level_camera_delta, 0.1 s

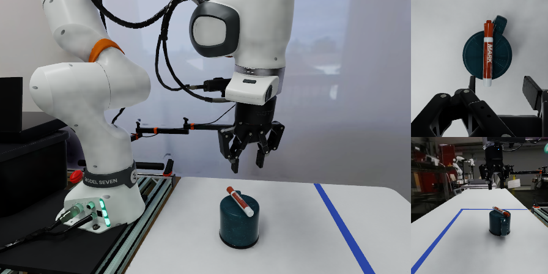R 87 214 462, -5 98 18, 95 -1 32, 60. Camera 418, -1 30 95, 100 3 0

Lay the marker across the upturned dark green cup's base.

R495502497500500502501
